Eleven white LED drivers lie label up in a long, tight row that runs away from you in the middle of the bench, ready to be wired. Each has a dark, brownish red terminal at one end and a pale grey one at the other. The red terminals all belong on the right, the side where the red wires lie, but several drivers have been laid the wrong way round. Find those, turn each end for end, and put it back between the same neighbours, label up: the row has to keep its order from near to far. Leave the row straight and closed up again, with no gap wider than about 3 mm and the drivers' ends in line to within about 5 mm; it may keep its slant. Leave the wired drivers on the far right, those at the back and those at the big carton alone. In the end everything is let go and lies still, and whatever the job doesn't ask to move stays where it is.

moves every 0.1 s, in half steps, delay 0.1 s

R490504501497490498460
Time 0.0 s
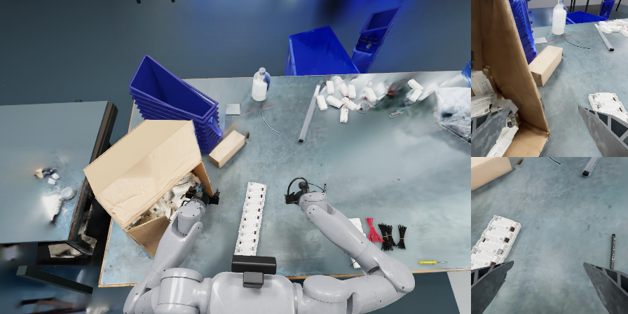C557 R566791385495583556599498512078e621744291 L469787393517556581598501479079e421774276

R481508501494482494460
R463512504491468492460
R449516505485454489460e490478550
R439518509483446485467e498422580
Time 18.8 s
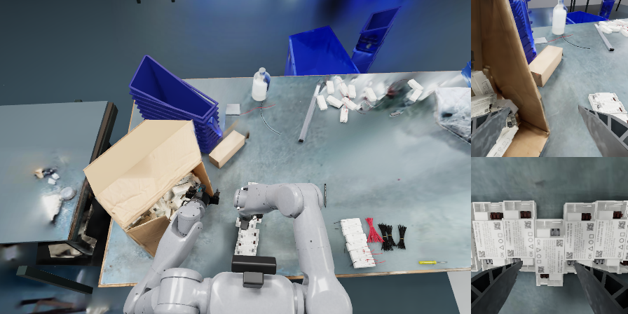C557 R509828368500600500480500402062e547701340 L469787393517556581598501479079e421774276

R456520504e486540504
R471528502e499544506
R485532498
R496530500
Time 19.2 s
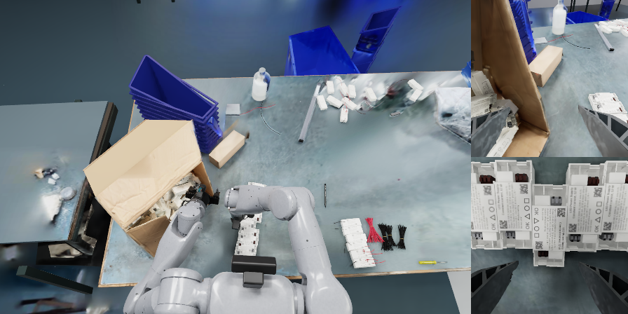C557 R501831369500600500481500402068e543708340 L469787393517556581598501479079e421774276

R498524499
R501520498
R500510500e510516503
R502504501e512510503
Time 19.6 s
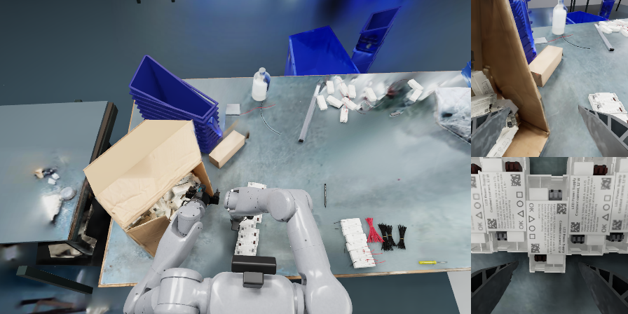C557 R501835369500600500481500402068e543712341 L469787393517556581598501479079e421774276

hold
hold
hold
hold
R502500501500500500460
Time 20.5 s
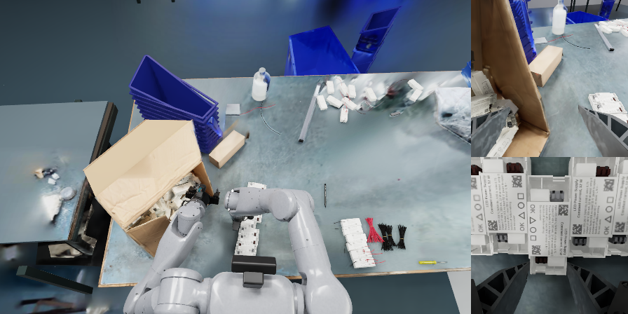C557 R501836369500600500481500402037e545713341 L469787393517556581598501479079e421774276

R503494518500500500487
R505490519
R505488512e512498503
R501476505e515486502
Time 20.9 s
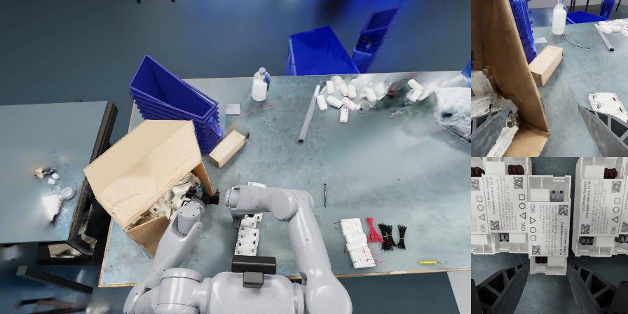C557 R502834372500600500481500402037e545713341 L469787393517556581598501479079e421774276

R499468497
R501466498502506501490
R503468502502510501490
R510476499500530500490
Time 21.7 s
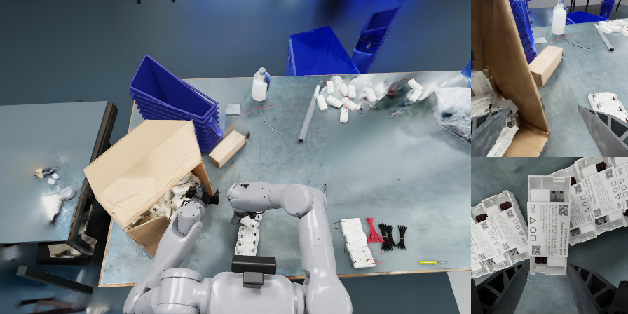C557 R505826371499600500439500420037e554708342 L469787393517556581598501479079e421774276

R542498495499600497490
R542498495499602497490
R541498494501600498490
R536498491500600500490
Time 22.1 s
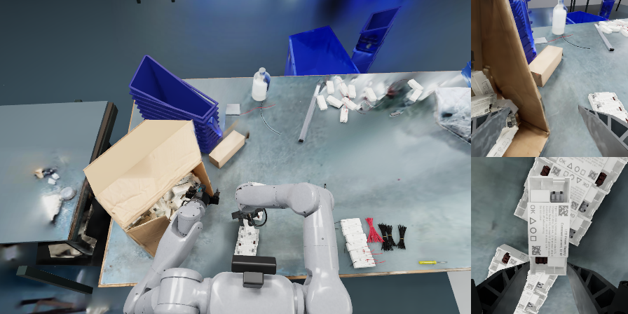C557 R513826370500600500401500483037e560707342 L469787393517556581598501479079e421774276

R537500489500600500490
R537500489500600500490
R535500488497600501490
R537500489497600501490
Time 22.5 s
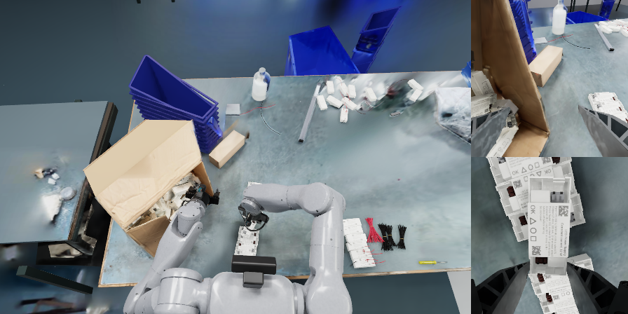C557 R520826368501600501416500555037e570709341 L469787393517556581598501479079e421774276

R537502489499600502490
R533502487499598502490
R533502487499594502490
R527506490499578502490
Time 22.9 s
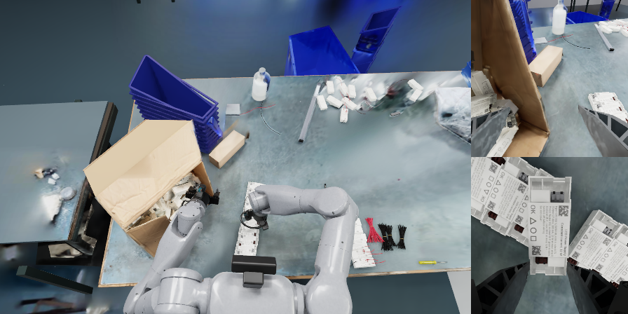C557 R527826367501600501475500597037e581714339 L469787393517556581598501479079e421774276

R523510488499564502490
R515512490499544502490
R509514489496526502490e510506494
R503508495499512502490e496490502
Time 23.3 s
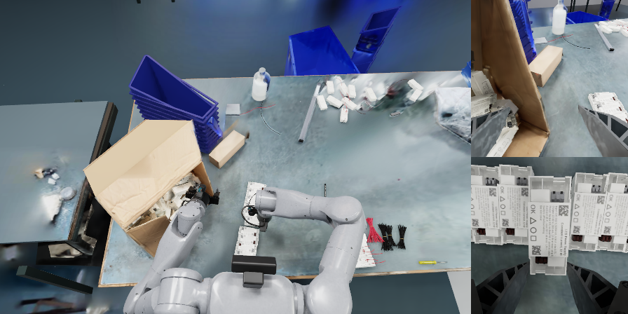C557 R531828365500600500516500599037e590722335 L469787393517556581598501479079e421774276

R506500506
hold
hold
hold
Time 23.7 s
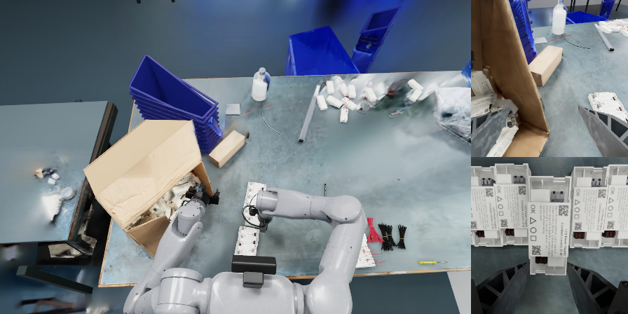C557 R531828365500600500519500598037e590721335 L469787393517556581598501479079e421774276

hold
R499502502
R500506504
R502506504e482482511
R502510501e480478511
R503508506
R500508504
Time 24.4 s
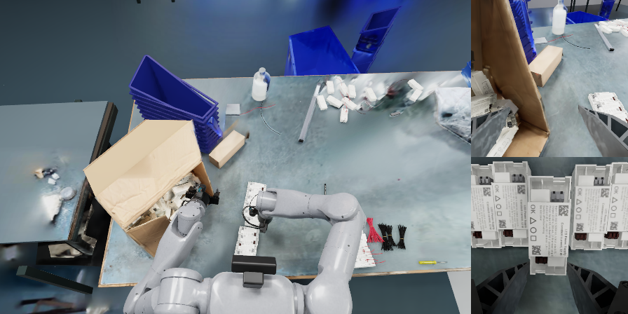C557 R531830365500600500519500598037e588719336 L469787393517556581598501479079e421774276

R502508501
R501510498e479484509
R501512498e475480511
R503508506
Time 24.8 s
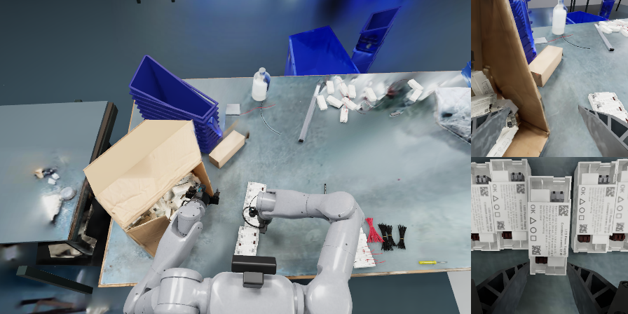C557 R531832365499600499520501598037e586718337 L469787393517556581598501479079e421774276

R501506505
R501508503
R500512500e480492507
R500514500e477490508
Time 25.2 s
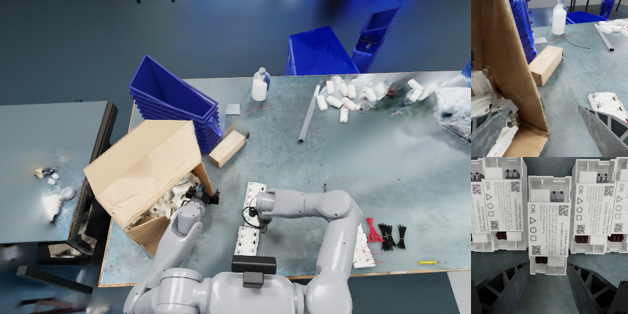C557 R531833365499600500519500598037e584717338 L469787393517556581598501479079e421774276

R504506505
R501506505
R501508503
R500508500
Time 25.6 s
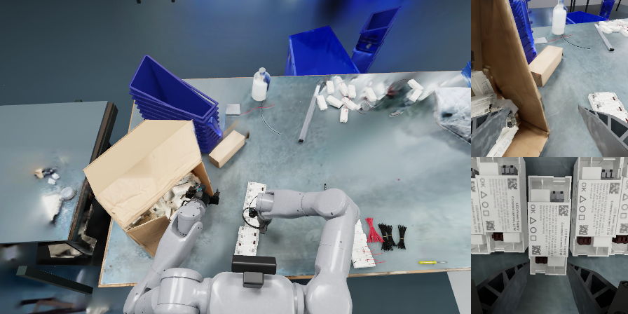C557 R531835366500600500519500598037e581716339 L469787393517556581598501479079e421774276

R501506498e488494505
Re489494503
R502498504
R502500504
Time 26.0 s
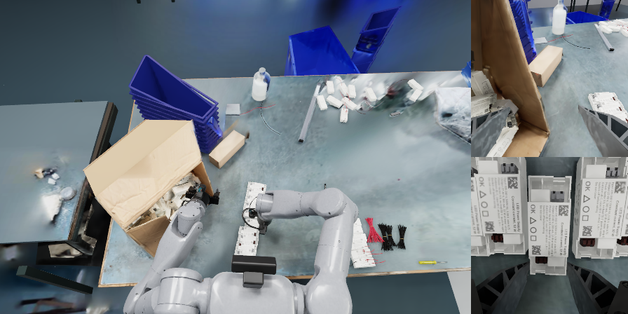C557 R531836365500600500519500598037e580715339 L469787393517556581598501479079e421774276

hold
hold
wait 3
R503500499498498499514
R505500499498498499509
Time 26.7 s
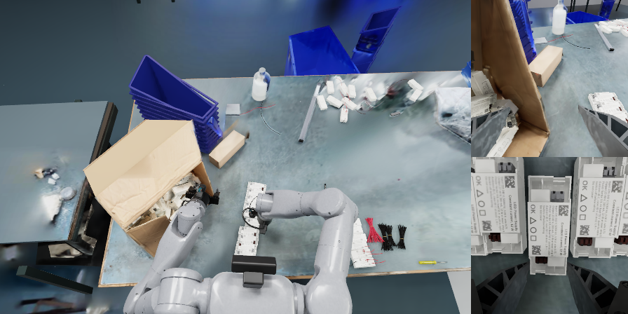C557 R532836365500600500519500598039e580715339 L469787393517556581598501479079e421774276

R513496498500500500505
R521494496
R527494490
R525496485e512480495
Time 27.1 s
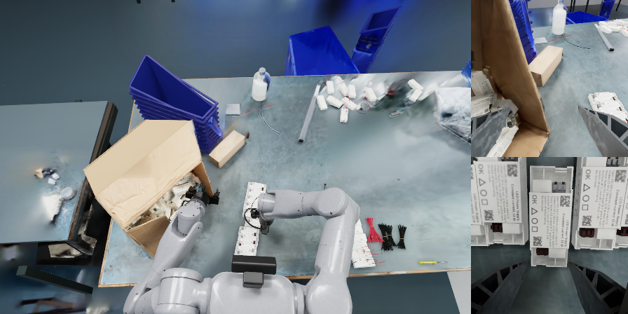C557 R534835365500600500518500598046e581714339 L469787393517556581598501479079e421774276

R511498474e506482497
R499498467
R483498474
R472498488
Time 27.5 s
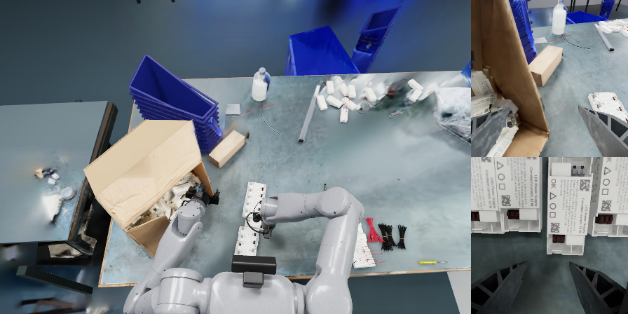C557 R536835360501600500519500598046e583712338 L469787393517556581598501479079e421774276

R467500497
R467500501
R475500504e470494508
R480500502e472490509
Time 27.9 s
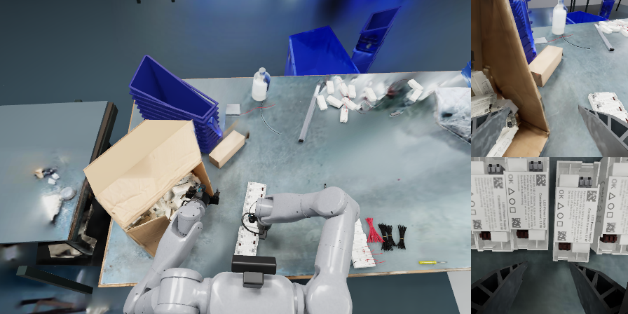C557 R530835359500600499519501598046e580713339 L469787393517556581598501479079e421774276

R493500505
R496500502
R507492500
R513484498
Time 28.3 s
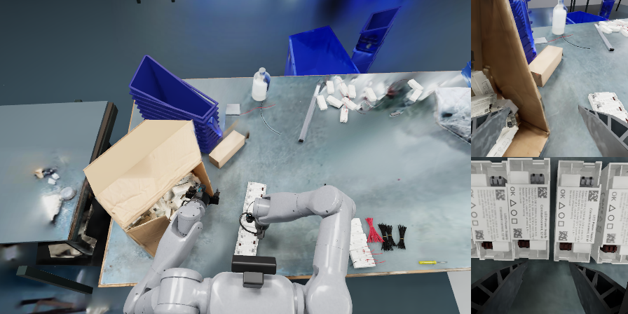C557 R529834359500600500518500598046e577711340 L469787393517556581598501479079e421774276

R509470501
R500462500
R496474502
R497490501e493484500
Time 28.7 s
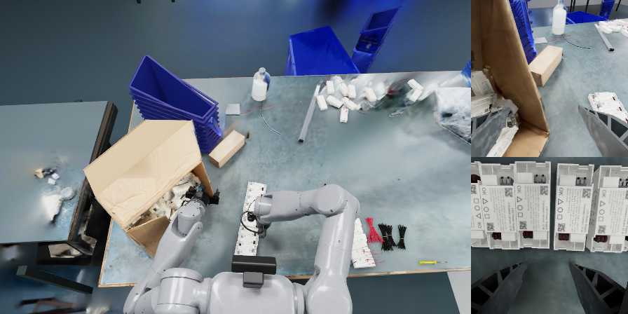C557 R530829359500600500518500598046e579708339 L469787393517556581598501479079e421774276

Re493490500
hold
hold
hold
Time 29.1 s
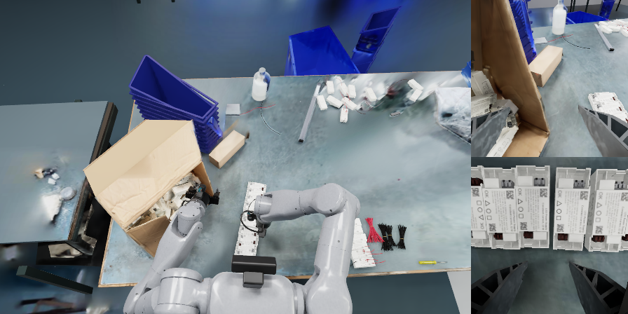C557 R530829359500600500519500598046e578706339 L469787393517556581598501479079e421774276

R478496487500500500460
R454494476500500500460
R418496457500498500469
R400498444500498500489
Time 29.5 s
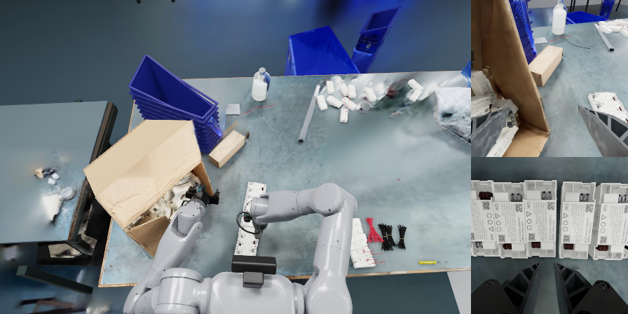C557 R524828357501600501520499598006e574707340 L469787393517556581598501479079e421774276

R389500436e421510512
R392504435e412508509
R411504450
R426506460
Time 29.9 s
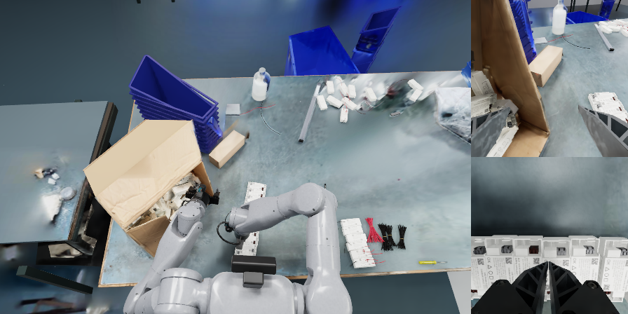C557 R504828346501600500520499598000e561710342 L469787393517556581598501479079e421774276

R452518479
R469528494e451506497
R491532499e463500497
R504528500
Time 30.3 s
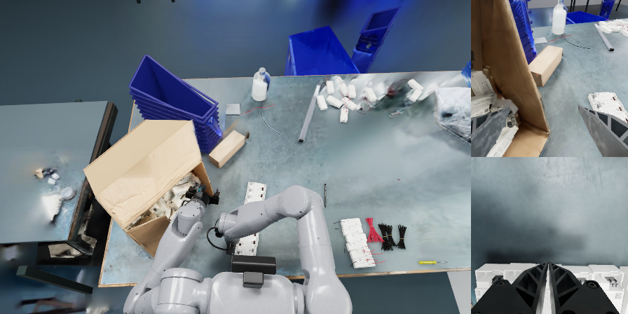C557 R495832342500600500519500598000e552713342 L469787393517556581598501479079e421774276

R518516497
R526508492
R534504494
R537500496
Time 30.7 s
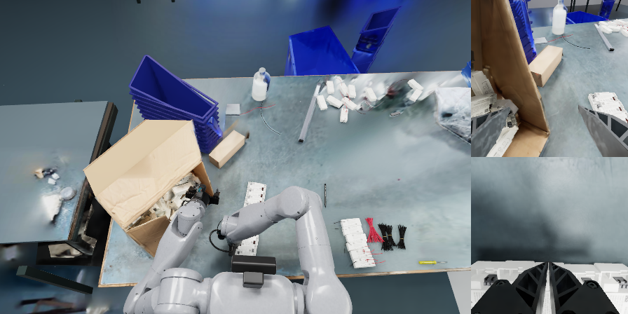C557 R499835341500600500518500598000e552713342 L469787393517556581598501479079e421774276

R530500497e512482500
R519498499e503484499
R509486501
R501474498
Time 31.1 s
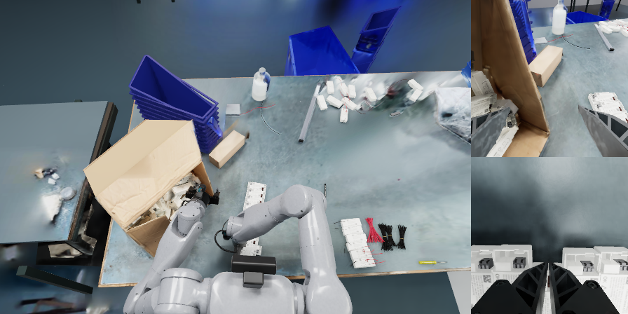C557 R504834341501600501518499598000e554710342 L469787393517556581598501479079e421774276

R504470500
R512472500
R510482499
R503492502
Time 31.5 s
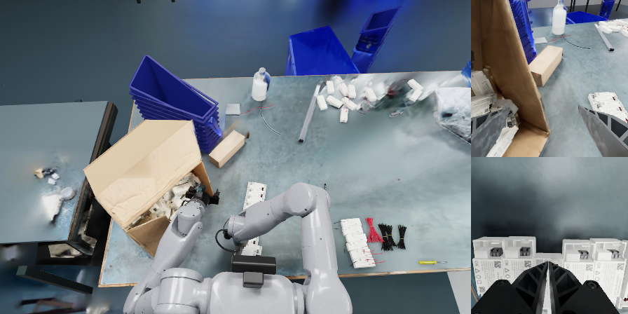C557 R505830340501600500518500598000e556706342 L469787393517556581598501479079e421774276

hold
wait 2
R523496497499502502540
R544494491499502502540
R568496486500502500540
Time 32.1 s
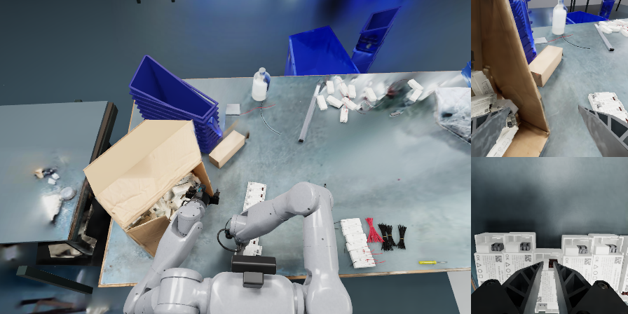C557 R508829340500600500518500598021e559704342 L469787393517556581598501479079e421774276

R578498485500502500537
R573502487498502499524
R562504490498502499510
R540516491
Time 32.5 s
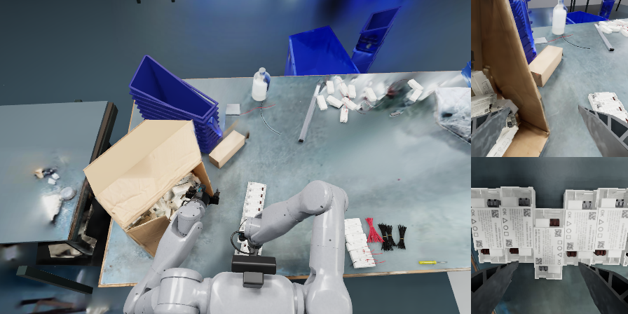C557 R521829337500600500519500598067e568702341 L469787393517556581598501479079e421774276

R527526493e522524501
R513530494e512532503
R506530497
R502524497
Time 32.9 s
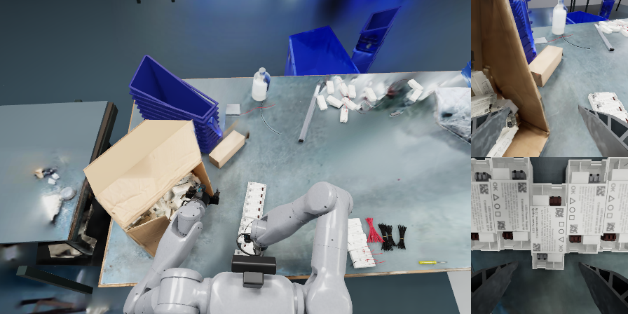C557 R526833336500600500519500598068e572705341 L469787393517556581598501479079e421774276

R502518497
R501510498
R500506500
hold
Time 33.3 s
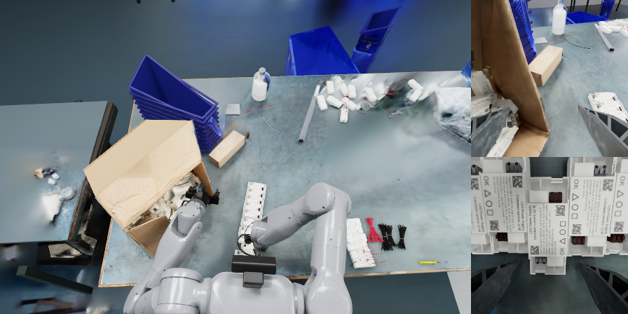C557 R526835336500600500520500598068e571707341 L469787393517556581598501479079e421774276

hold
hold
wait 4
R500500500500500500460
R500500500500498500460
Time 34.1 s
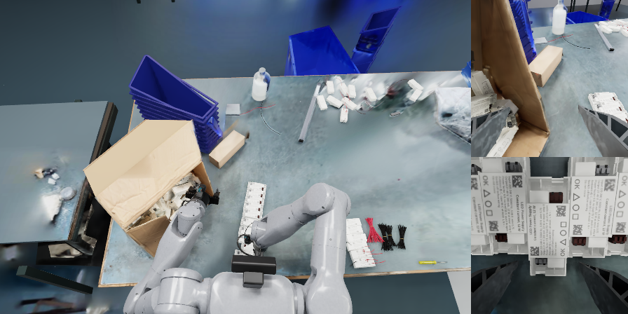C557 R526836336500600500519500598061e571707341 L469787393517556581598501479079e421774276

R500500500500498500470
R500498500500500500488
R502496508500500500488
R503492518500500500488
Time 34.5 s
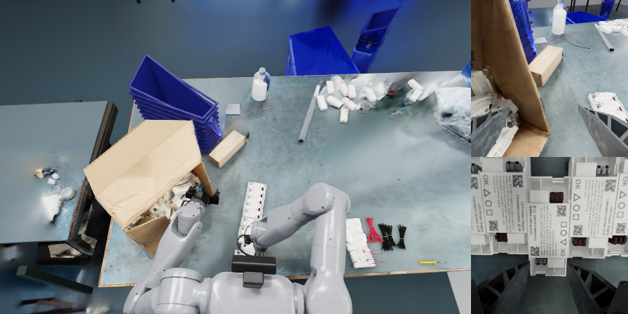C557 R526836336500600500519500598037e571707341 L469787393517556581598501479079e421774276

R502488520
R502486517
R502476508
R501464503
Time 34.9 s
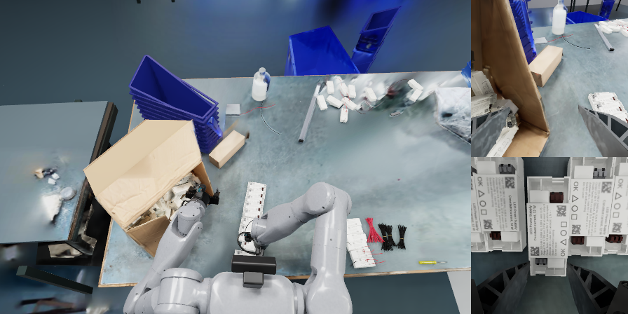C557 R526834339500600499518500598037e571705341 L469787393517556581598501479079e421774276

R497464501502496501490
R494468503502490501490
R487476502500470500490
R481480505500450500490
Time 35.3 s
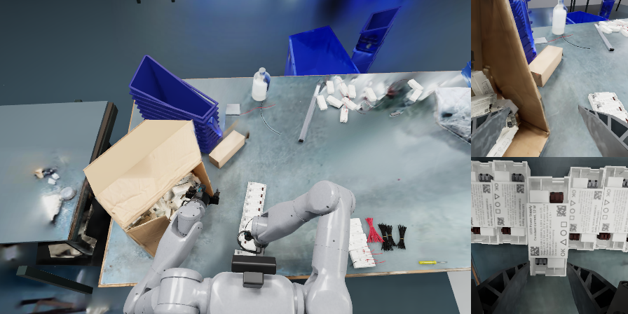C557 R526828339500600500511500599037e571700340 L469787393517556581598501479079e421774276

R475488507501428498490
R472494509503414499490e440478500
R468498507503404499490e430480497
R468498507501402498490
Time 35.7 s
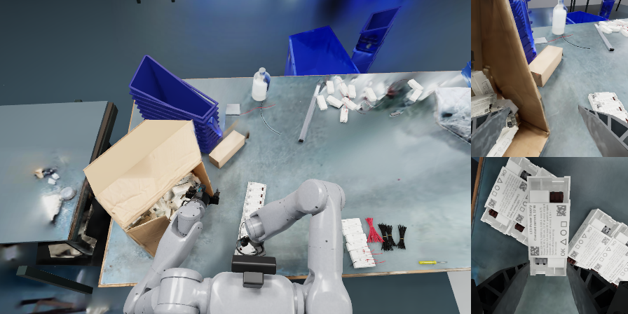C557 R520826339499600500457500590037e561695339 L469787393517556581598501479079e421774276

R469498510502400497490
R468498511501398498490
R467498509501398498490
R469498510504400498490e461498491
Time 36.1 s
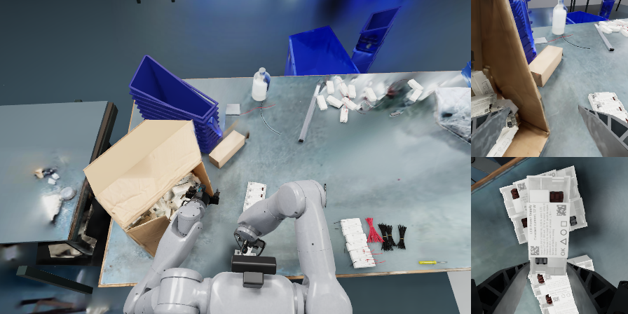C557 R513826340499600499407499536037e546691337 L469787393517556581598501479079e421774276

R467498509503400499490e477506496
R461500503499402502490
R461500503500402500490
R464498507503400499490e485510498
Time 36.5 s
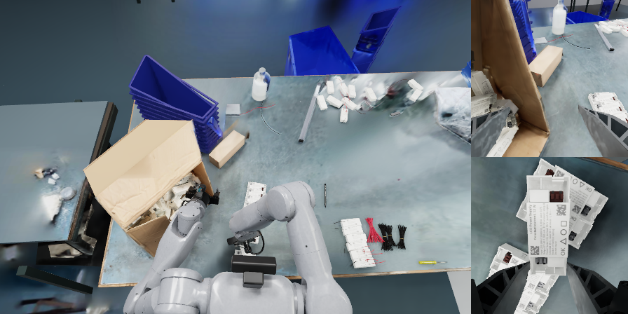C557 R506826341500600499407499462037e539692336 L469787393517556581598501479079e421774276

R465498508502404501490e503516506
R462500501496412502490
R468502502497424501490
R473506503500436500490e505522507
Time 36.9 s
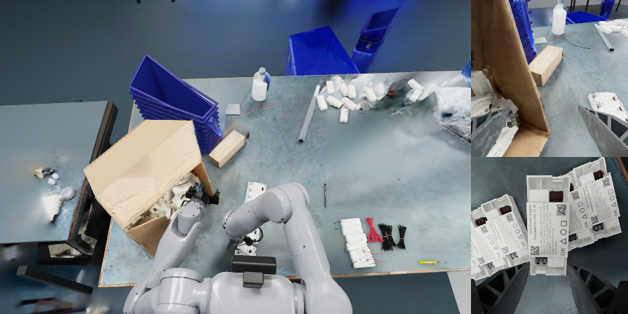C557 R500826343500600500454500411037e536694335 L469787393517556581598501479079e421774276

R483508502500458500490e522530518
R484510495498480503490
R493506496499492502490
R497502498e509508505
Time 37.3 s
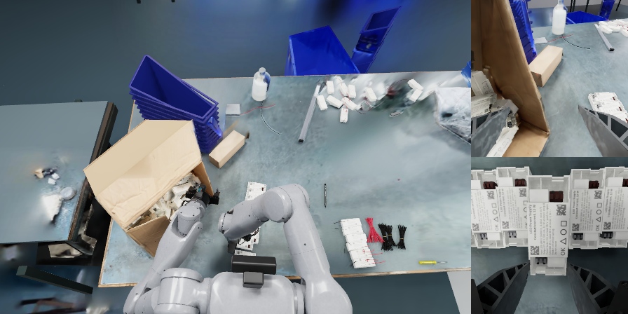C557 R497828343500600500480500402037e537697337 L469787393517556581598501479079e421774276

Re509506505
hold
hold
hold
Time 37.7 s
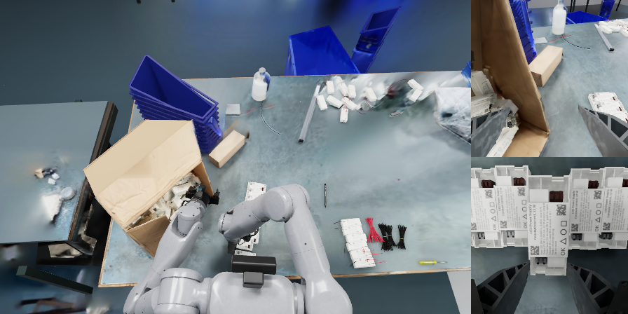C557 R497828343500600500481500402037e538698337 L469787393517556581598501479079e421774276

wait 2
R497504501
R497508501
R500508500e527524513
R501508498e533528515
R498510496
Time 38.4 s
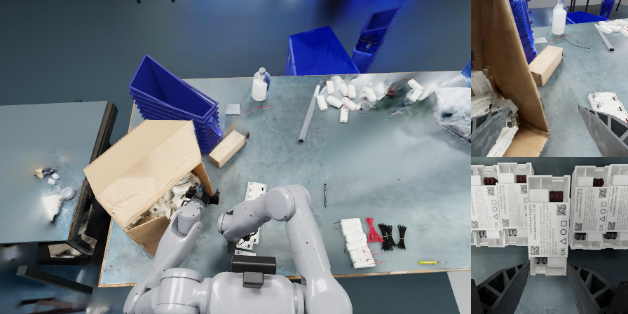C557 R496829344501600501481501402037e540701338 L469787393517556581598501479079e421774276

R499512497
R501508498
R503508499e521522508
R502510501e524526510
